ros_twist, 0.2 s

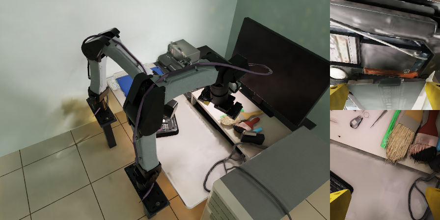R 344 -202 191, 31 10 -95, 29 -96 0, 94. L 162 12 38, 6 26 -96, -98 20 -1, 93. Camera -123 -568 787, 36 58 -73, 84 -53 -1

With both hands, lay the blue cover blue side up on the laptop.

right_twist: {linear: {x: 0.000, y: 0.000, z: 0.000}, angular: {x: 0.00, y: 0.00, z: 0.00}}
right_gripper: {position: 0.094}
left_twist: {linear: {x: 0.006, y: 0.011, z: 0.085}, angular: {x: 0.02, y: 0.00, z: 0.01}}
left_gripper: {position: 0.094}
